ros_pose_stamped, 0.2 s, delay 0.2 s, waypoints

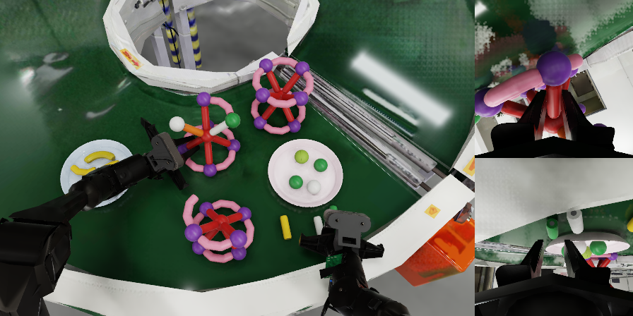R 270 -246 41, 75 -16 -65, 20 98 0, 26. L 487 63 47, 59 -73 -35, 79 43 43, 17. Camera 52 -24 838, 44 -2 -90, -6 -100 -1
right_pose: {position: {x: 0.2704, y: -0.2458, z: 0.0407}, orientation: {x: 0.092, y: 0.902, z: -0.043, w: 0.419}}
right_gripper: {position: 0.0264}
left_pose: {position: {x: 0.4869, y: 0.0628, z: 0.0468}, orientation: {x: 0.521, y: 0.636, z: -0.116, w: 0.557}}
left_gripper: {position: 0.0172}

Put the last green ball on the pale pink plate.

right_pose: {position: {x: 0.3119, y: -0.1854, z: 0.0996}, orientation: {x: 0.064, y: 0.890, z: 0.051, w: 0.448}}
right_gripper: {position: 0.0262}
left_pose: {position: {x: 0.4870, y: 0.0628, z: 0.0468}, orientation: {x: 0.521, y: 0.636, z: -0.116, w: 0.557}}
left_gripper: {position: 0.0000}
